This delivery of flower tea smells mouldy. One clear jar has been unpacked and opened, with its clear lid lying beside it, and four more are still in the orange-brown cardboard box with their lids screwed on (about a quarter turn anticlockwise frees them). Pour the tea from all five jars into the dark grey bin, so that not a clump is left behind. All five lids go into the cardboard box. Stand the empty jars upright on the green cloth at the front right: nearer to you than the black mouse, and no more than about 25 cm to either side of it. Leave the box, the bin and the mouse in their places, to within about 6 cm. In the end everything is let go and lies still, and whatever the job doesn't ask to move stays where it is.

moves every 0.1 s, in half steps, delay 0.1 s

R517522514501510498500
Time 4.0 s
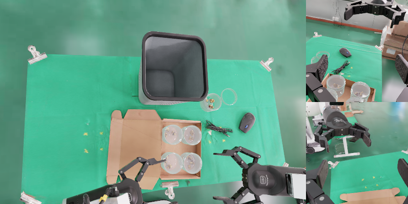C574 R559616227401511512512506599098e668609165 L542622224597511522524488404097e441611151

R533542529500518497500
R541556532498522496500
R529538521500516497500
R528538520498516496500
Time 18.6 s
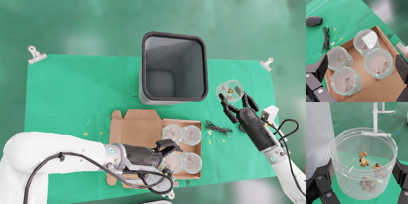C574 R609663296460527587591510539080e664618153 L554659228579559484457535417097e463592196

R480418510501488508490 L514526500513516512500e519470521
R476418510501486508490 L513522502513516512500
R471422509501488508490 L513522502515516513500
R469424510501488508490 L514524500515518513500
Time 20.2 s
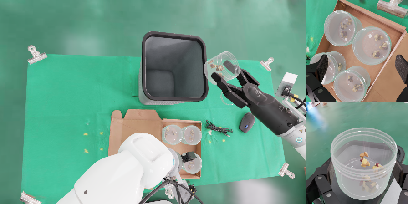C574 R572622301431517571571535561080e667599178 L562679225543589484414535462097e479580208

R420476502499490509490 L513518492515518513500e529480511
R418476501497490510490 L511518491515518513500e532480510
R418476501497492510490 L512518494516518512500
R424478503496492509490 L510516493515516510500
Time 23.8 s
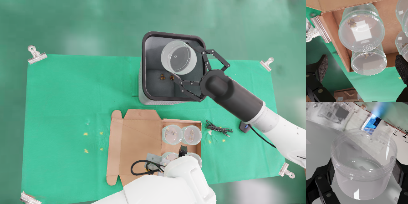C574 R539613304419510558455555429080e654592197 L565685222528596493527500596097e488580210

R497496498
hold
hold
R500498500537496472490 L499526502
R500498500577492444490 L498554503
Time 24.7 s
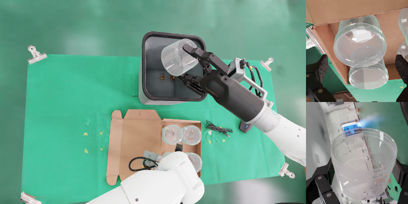C574 R539612304420510559501599484080e654596196 L564695224528596492527500596097e488587209

R526508491554498460490 L500528497
R556512484520504485490 L498524499
R579520485509506491490 L498522499
R556514494506504492490 L500516497
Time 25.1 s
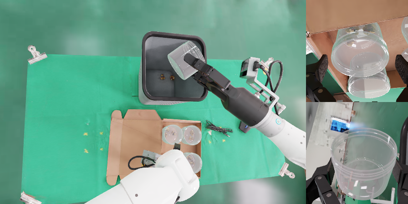C574 R545613301421510561526595517080e657598191 L564700224528596492527500596097e489590209

R551512490507504493490 L500508497
R560512481510504493490
R576522483509506491490
R553516488505504493490
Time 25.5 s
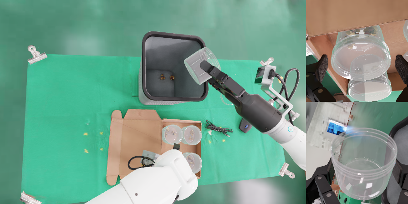C574 R556615299424510564531592523080e663600184 L564702223528596492527501596097e489591208

R549514486505504493490 L500502500500500500469
R557512482509506491490 L500502500500500500469
R574522482509508491490 L500500500500500500477
R551518487503504495490 L497500500500500500484
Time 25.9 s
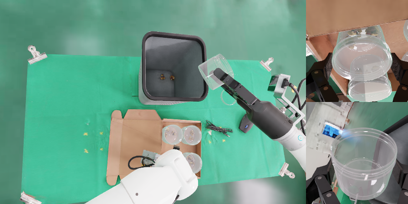C574 R567617296427510567537589527080e667600176 L564702223528596492527501596083e489591208

R549522486503504495490 L497500500500500500484
R560520484509506491490 L497500500500500500484
R574530482507508490490
R549522486503506492490
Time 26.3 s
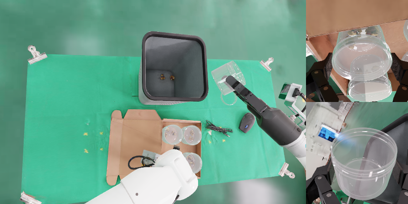C574 R579620293430510570542585530080e670602169 L564702223528596492527500596083e489591208

R548522485503506492490
R557522479507506490490
R571534477507508490490
R548528485503506492490
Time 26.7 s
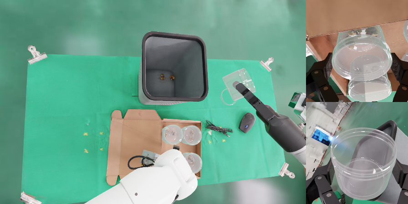C574 R589624290433511574549581533080e673602161 L564702224528596492527500596083e489591208

R544528483502508494490 L500488500
R555524478507508490490 L500476500
R567538474504510488490 L503468502
R546528484501508491490 L505476503
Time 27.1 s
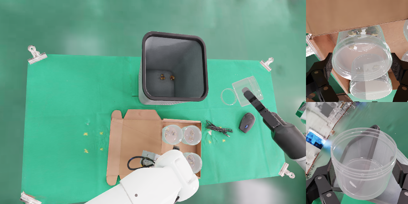C574 R600628287438511578556576533080e674603153 L563699223527596491527501596083e489589209

R543526481503508492490 L503470502
R552528476505508489490 L504460501
R564540472504510488490 L507452505
R543530481502508494490 L505466503
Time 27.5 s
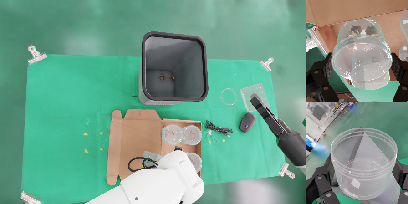C574 R610633283444513582563570533080e675603146 L563693223527596491527501596083e488585209

R541530480502508494490 L503456502
R550532474504510488490 L502440501
R563540471502512487490 L505426506
R540530479500508493490 L504448505
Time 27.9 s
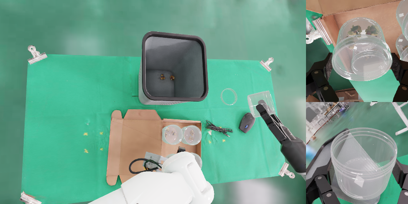C574 R620638279450514586571564530080e674605138 L563684223527596491527501596083e488580210

R540528479500508493490e488514465 L504476505
R552530476504512488490 L502494501
R560542467503514485490 L504498501e502484501
R537534475500508493490 L504498501e502482501
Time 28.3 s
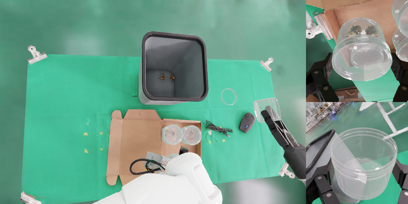C574 R630643275458515589577558526080e672607131 L563680223527596492527501596083e488576211

R538530478499508492490 L502496504
R550530474500512486490 L503496502
R559542469502514484490
R539532476500510490490
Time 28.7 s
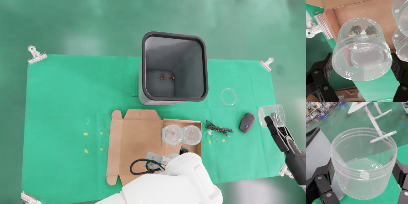C574 R640649270466518592584550521080e670609124 L563680223527596492527501596083e487574211

R541530477499510492490
R549532473500512486490
R560544467499514484490
R539532476499510492490
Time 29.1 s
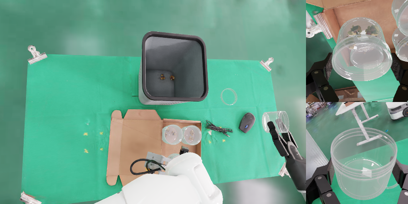C574 R649655266475520595589543515080e666612118 L564679223528596492527500596083e487574211

R541530477497510490490
R550534472498512486490
R560542467497514483490
R539532476497510490490
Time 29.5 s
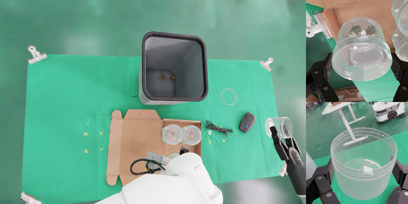C574 R658661261484522596594535507080e662614113 L564679223528596492527500596083e487574211

R539532476497512490490
R549536473498512486490
R559546466496514485490
R539530476497510490490
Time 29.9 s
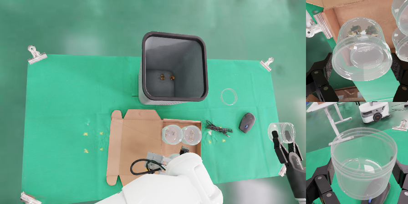C574 R668667256494525597597526499080e657617109 L564679223528596492527501596083e487574211

R536530477495512489490
R547538472494514484490
R556548466494516484490
R539534476497510490490
